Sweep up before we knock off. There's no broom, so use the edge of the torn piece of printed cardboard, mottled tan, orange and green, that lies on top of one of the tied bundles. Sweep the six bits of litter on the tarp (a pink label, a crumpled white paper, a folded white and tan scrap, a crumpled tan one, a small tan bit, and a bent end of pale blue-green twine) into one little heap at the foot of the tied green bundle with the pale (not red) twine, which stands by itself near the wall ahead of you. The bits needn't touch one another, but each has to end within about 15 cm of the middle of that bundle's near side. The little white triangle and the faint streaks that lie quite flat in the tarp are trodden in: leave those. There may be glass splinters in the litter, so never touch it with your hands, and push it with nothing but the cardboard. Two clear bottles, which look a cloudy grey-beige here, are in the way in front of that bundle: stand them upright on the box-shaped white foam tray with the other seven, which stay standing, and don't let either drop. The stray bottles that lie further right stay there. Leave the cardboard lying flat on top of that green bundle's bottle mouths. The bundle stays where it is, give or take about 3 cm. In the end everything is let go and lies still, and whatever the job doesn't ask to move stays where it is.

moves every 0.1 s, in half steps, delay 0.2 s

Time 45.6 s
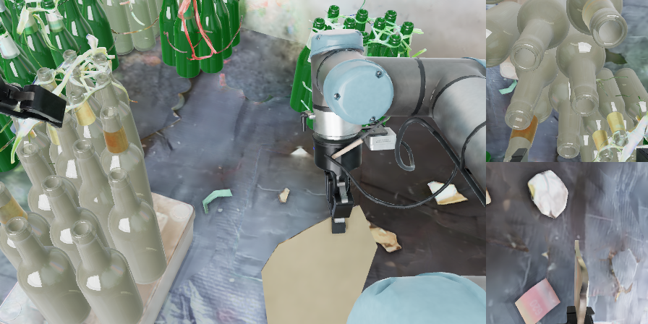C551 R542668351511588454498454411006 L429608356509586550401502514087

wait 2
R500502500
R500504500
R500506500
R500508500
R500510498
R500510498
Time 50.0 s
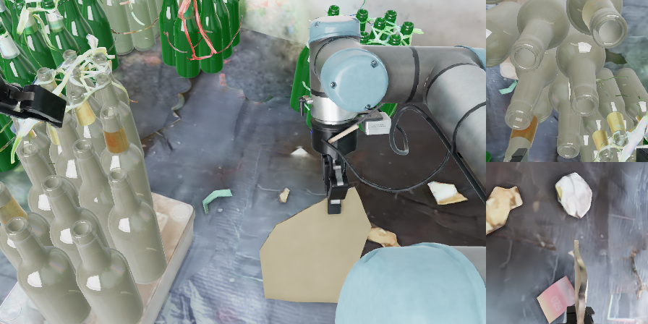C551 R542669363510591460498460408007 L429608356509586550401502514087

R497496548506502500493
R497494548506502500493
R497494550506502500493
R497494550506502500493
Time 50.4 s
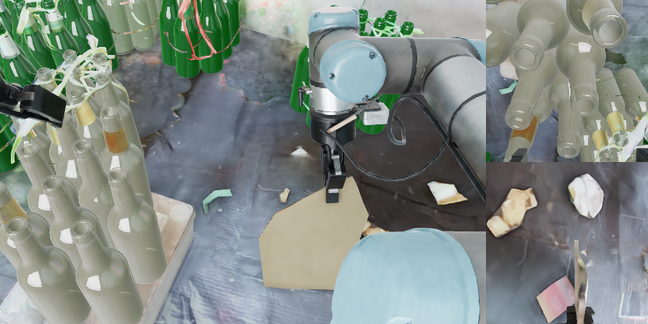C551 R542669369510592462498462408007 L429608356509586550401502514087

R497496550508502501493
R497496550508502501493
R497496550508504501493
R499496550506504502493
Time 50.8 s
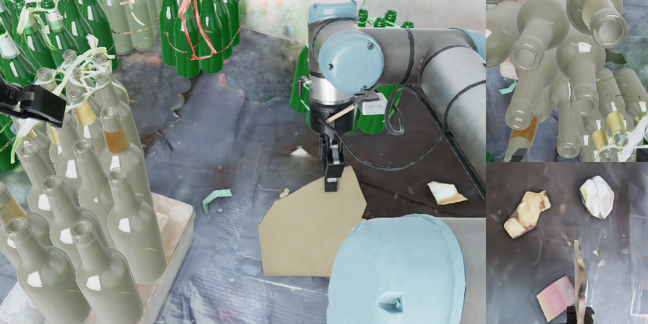C551 R541668375510593464497464407007 L429608356509586550401502514087

R499496550506506500493
R501496550506506500493
R501496550506506500493
R503496548506508500493
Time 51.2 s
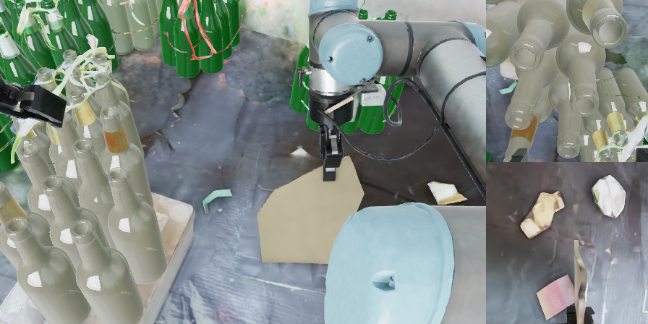C551 R541668381509594467496467406007 L429608356509586550401502514087

R505496548506510500493
R505496548506512500493
R507496548506514500493
R507496548506514502493
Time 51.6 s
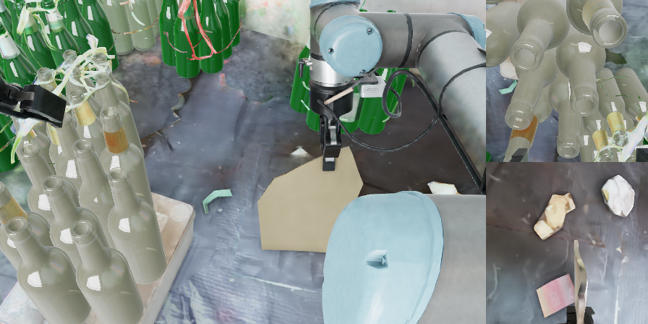C551 R542667386508595469493469405007 L429608356509586550401502514087

R509496547506516502493
R513496547508520499493
R515496547508522499493
R513496541506522500493
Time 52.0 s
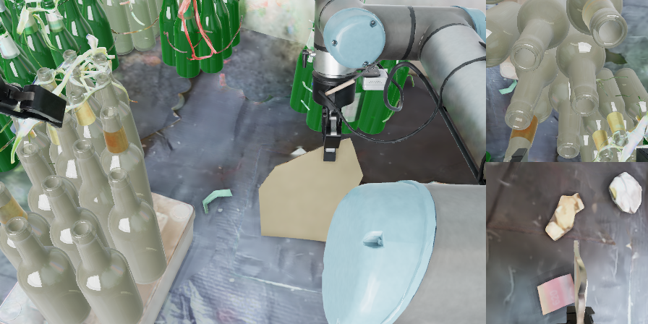C551 R543667392506595471487472405007 L429608356509586550401502514087

R515496539506524500493
R517496539506526500493
R519496537506526500493
R521496539506528500493
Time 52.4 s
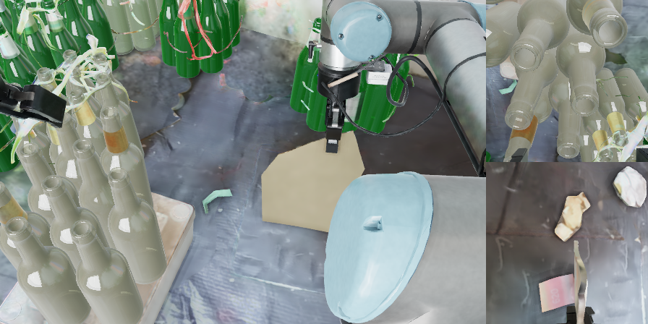C551 R545666397504596473478474406007 L429608356509586550401502514087

R523496539506530500493
R525496540506530498493
R525498542506528498493
R525498542508526497493
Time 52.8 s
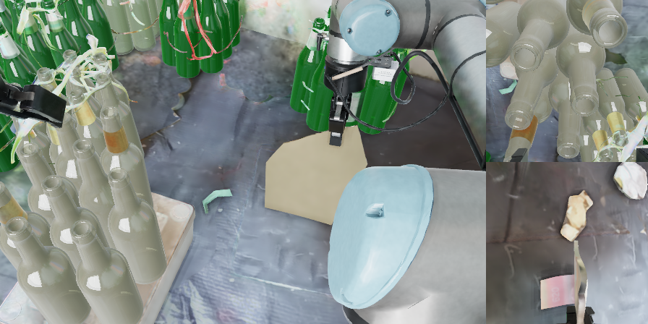C551 R548666401501597475467476409007 L429608356509586550401502514087

R525498544508522497493
R525498542508520497493
R525498544506518498493
R525496544506514498493
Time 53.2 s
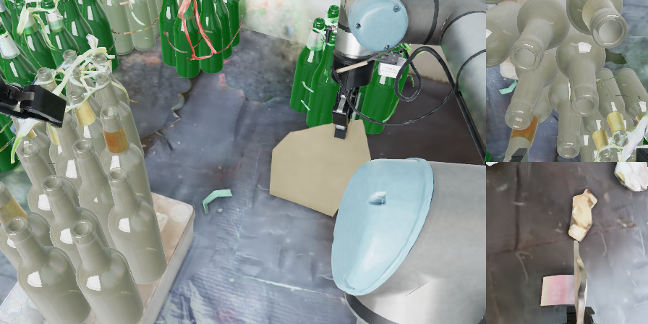C551 R551666406500597477457479412007 L429608356509586550401502514087

R525496544506512498493
R523498545506510498493
R523498543506510498493
R523498545506508498493
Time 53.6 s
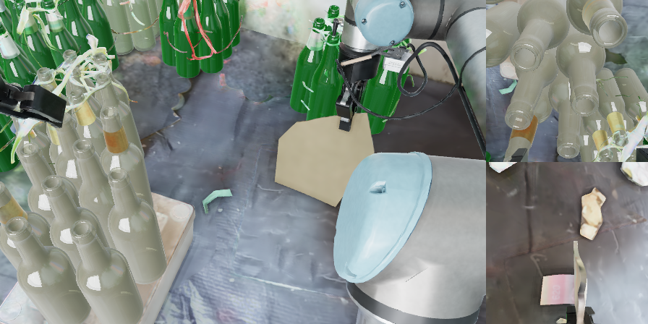C551 R554665412500598480452482414007 L429608356509586550401502514087

R525498544506506498493
R523498545506506498493
R523498545506504498493
R523498543506502498493
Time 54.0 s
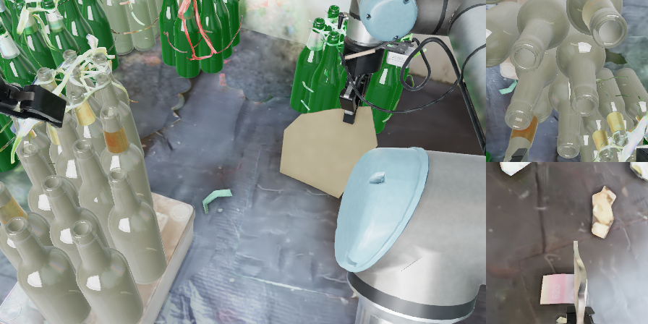C551 R557665417500598482450484415007 L429608356509586550401502514087

R523498545
R525498542504502498493
R525498544
R525496544504502498493
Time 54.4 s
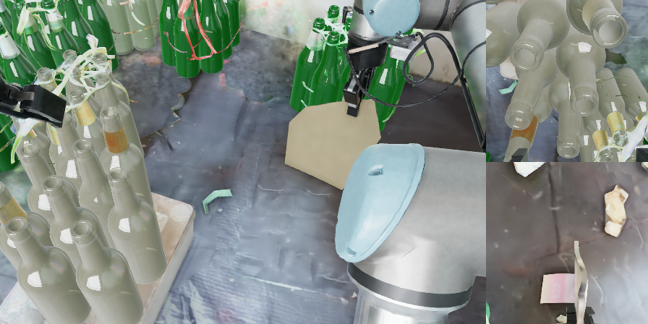C551 R559665422501599484449487415007 L429608356509586550401502514087

R523496545506500498493
R523496543506500498493
R523496543506500498493
R523496543
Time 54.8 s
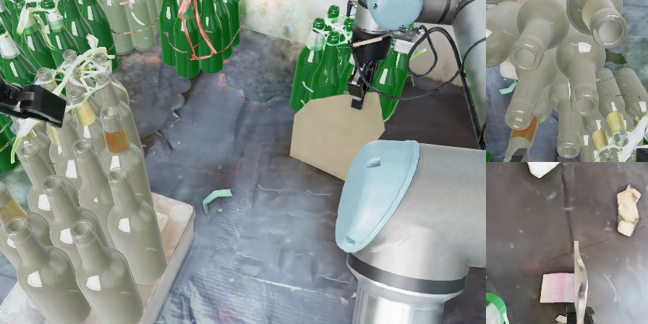C551 R562665427502599486448489415007 L429608356509586550401502514087

R521496541504500498493
R518496535
R516496529
R505454510
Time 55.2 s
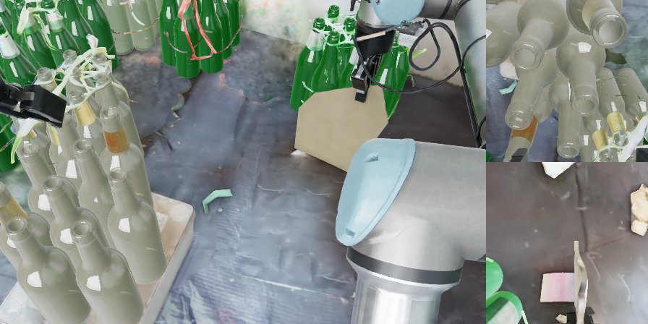C551 R565664432503599488448491415007 L429608356509586550401502514087

R495412490
R472386474498502504493
R451372461493506509493
R454396467495506508493
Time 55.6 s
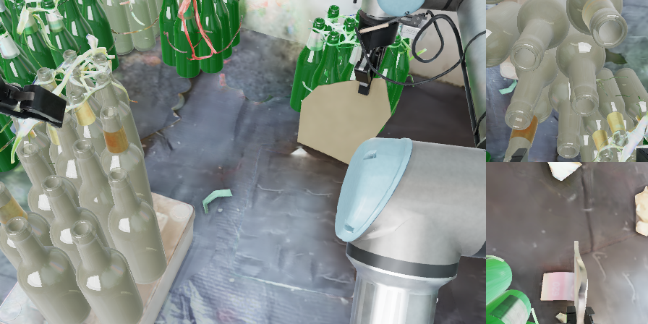C551 R566659433503599488448491415007 L429608356509586550401502514087

R460424475495504508493
R475462484496502506493
R485482491
R490492497
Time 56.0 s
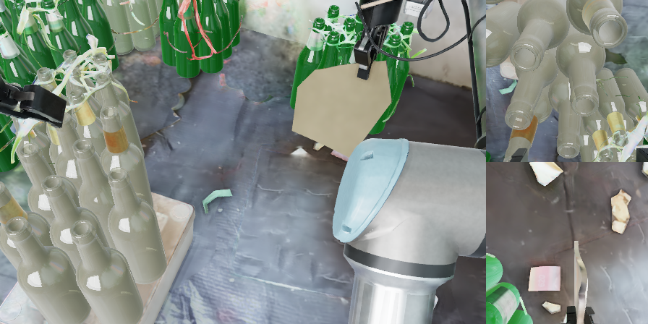C551 R561647429500599485447487416007 L429608356509586550401502514087

R494496498
R494498500
hold
hold
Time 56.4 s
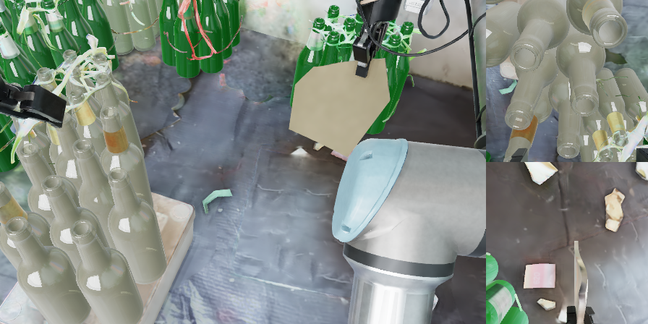C551 R560645429499599485447486417007 L429608356509586550401502514087

hold
hold
hold
hold
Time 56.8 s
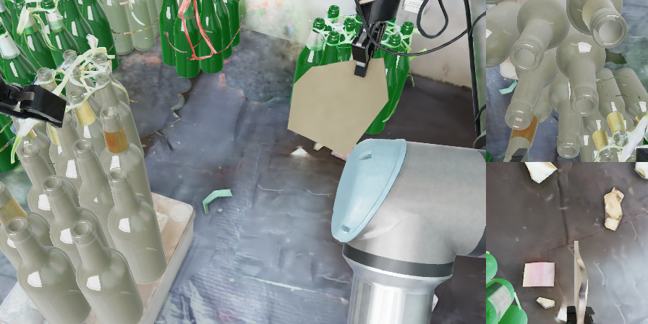C551 R559646429498599485447486417006 L429608356509586550401502514087

R463512486496502502493
R370536447483504511493
R254566384467508520493
R270554389469506518493
R319540408475506514493
R281548369467508516493
R256552332459510515493
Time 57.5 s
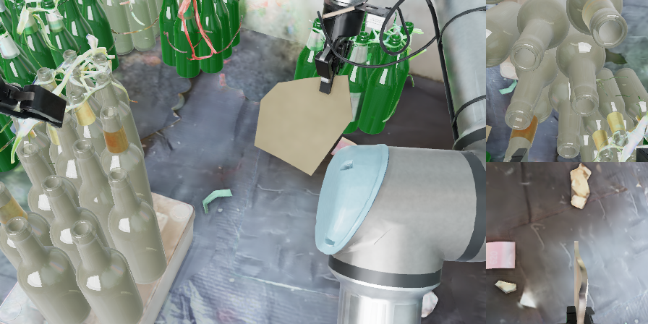C551 R535653419491596474446474420006 L429608356509586550401502514087

R291542352465508512493
R316536360467508510493
R381520404478504505493
R428510439486502503493
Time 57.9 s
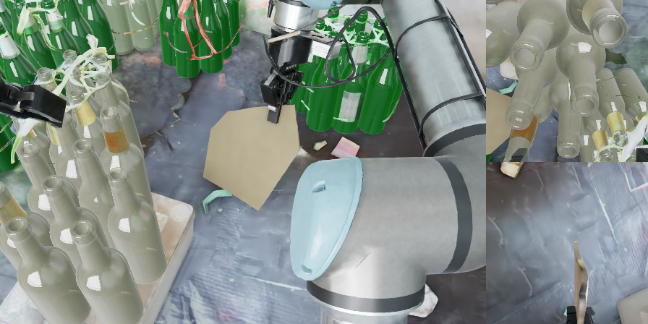C551 R510659402485591461445459427006 L429608356509586550401502514087

R462502465494502502493
R481498481
R491496491
R496496494
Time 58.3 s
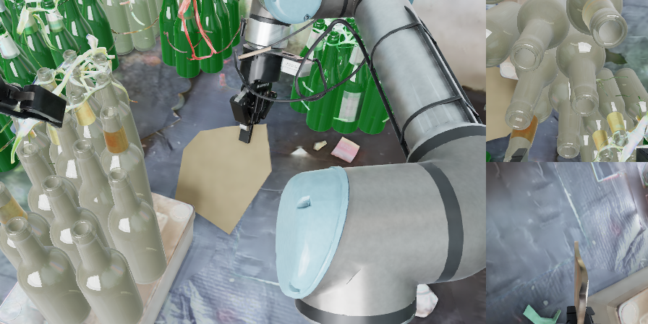C551 R501661395483588456445455430006 L429608356509586550401502514087

R498496498
R500496500
hold
hold
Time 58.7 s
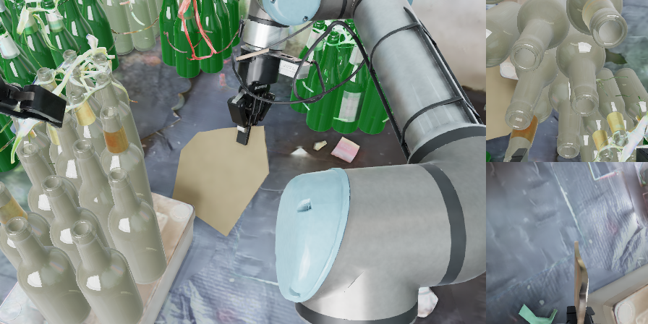C551 R501660394483588456445455430006 L429608356509586550401502514087

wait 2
R502512500
R502524500
R504536500500502498493
R504546500
R504548500500504498493
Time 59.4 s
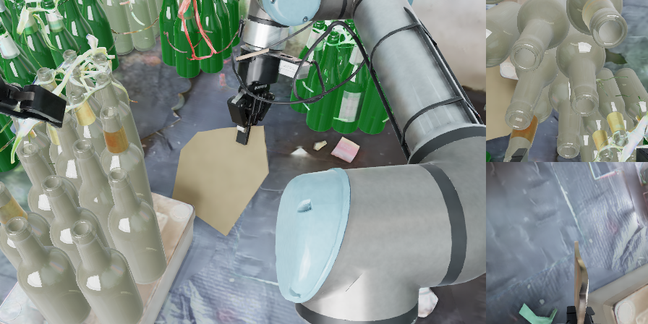C551 R501661395483588457445455430006 L429608356509586550401502514087

R504550500
R504544500
R510534499500510500493
R516524499500516498493
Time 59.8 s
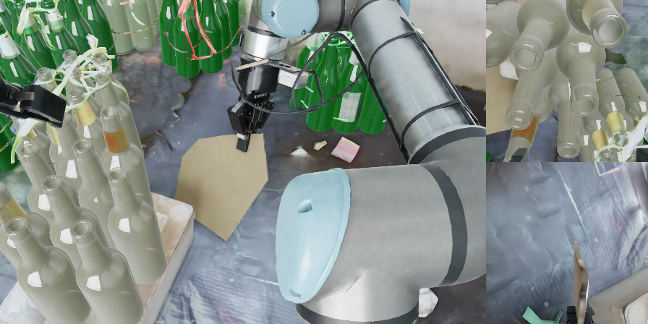C551 R501667395483588457444455431006 L429608356509586550401502514087

R526512500502524498493
R534504504504530496493
R532502504504526496493
R537498508506526496493
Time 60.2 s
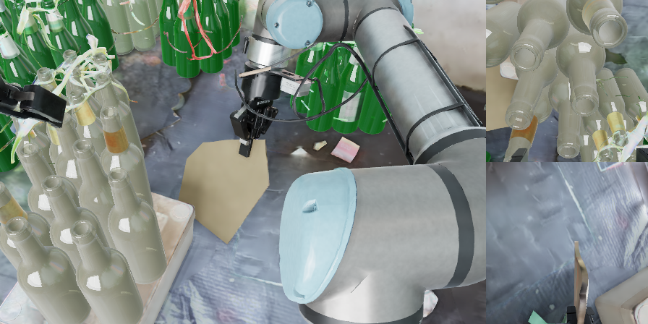C551 R503669395480589458439456434006 L429608356509586550401502514087

R537498512506524496493
R541496515506524494493
R541496515506522494493
R543496517506520494493
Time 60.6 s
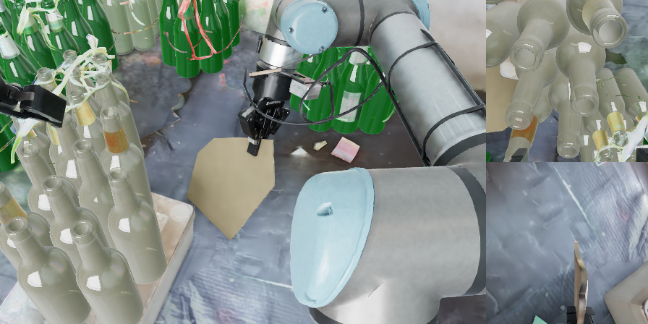C551 R507669396478590463431459440006 L429608356509586550401502514087

R543496519506516494493
R544496523506514494493
R544496523506512494493
R544496523504510494493
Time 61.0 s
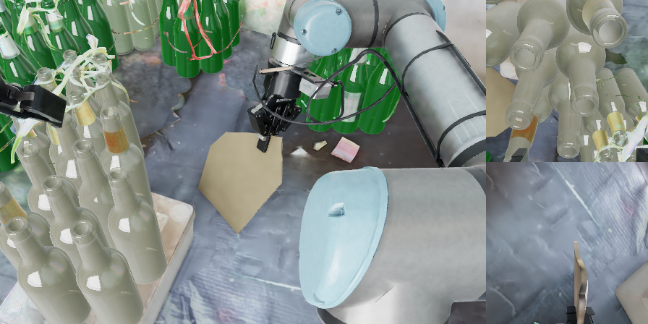C551 R512668398477592467426462445006 L429608356509586550401502514087

R544496525504508494493
R544496525504508494493
R544496529506506494493
R544500529506506494493
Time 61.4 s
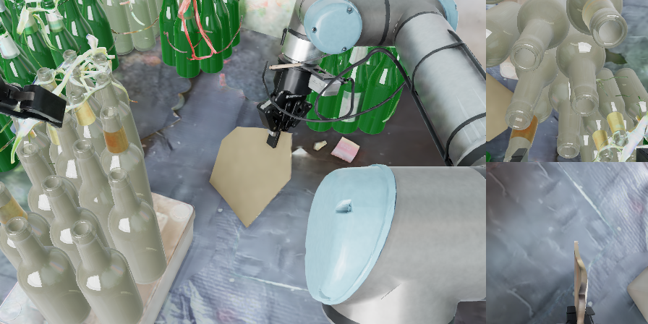C551 R517667401478593469423465447006 L429608356509586550401502514087

R542502527506506494493
R542502527504504494493
R542502527503504492493
R544502529503502492493
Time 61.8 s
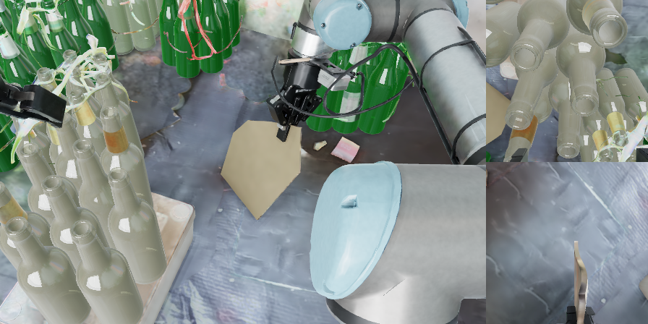C551 R522666404480594472421468448006 L429608356509586550401502514087

R544500529503502492493
R544502529504502494493
R542502529504502494493
R542502529504502494493
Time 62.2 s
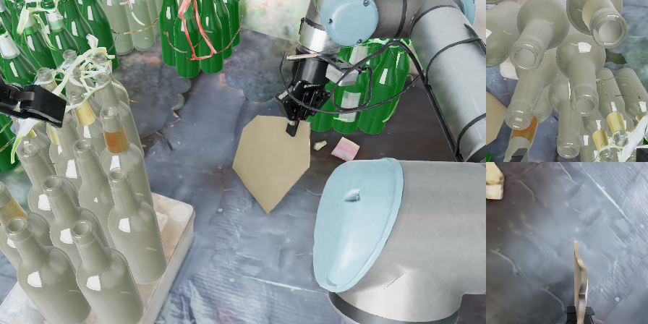C551 R527666407483595474419471448006 L429608356509586550401502514087

R542502529504502494493
R544502529504500494493
R544502529504500494493
R544502529504500494493
